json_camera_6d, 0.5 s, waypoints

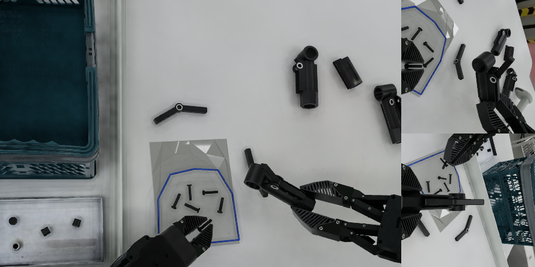R 158 106 810, -88 -22 43, 40 -84 38, 30. L 0 145 802, 53 -29 80, 63 76 -14, 7. Camera 846, 24 -27 -93
{"right": {"position": [0.158, 0.106, 0.810], "rotation": [-0.275, -0.500, -0.821, 0.395, -0.837, 0.378], "gripper": 0.030}, "left": {"position": [0.000, 0.145, 0.802], "rotation": [0.570, -0.579, -0.583, 0.630, 0.763, -0.143], "gripper": 0.007}}

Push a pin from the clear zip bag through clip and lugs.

{"right": {"position": [0.158, 0.106, 0.810], "rotation": [-0.277, -0.499, -0.821, 0.394, -0.838, 0.377], "gripper": 0.000}, "left": {"position": [0.072, 0.121, 0.757], "rotation": [-0.039, -0.854, -0.519, 0.842, 0.252, -0.477], "gripper": 0.000}}
